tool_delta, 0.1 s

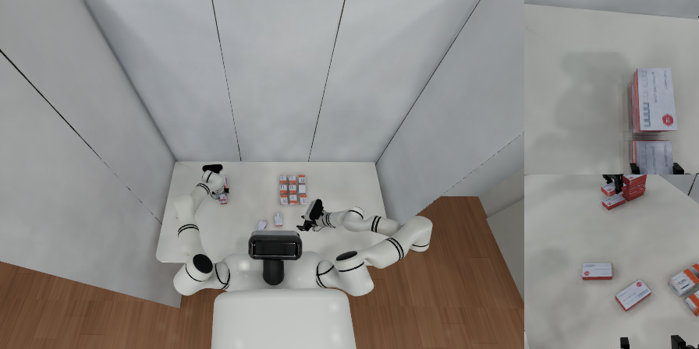R 160 1238 451, -48 84 25, 46 0 89, 49. L -248 1331 650, -3 97 25, 100 1 9, 36. Camera 1396, -2 87 50, 100 2 0

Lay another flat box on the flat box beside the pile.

R500500500500500500501 L497502512499500500485
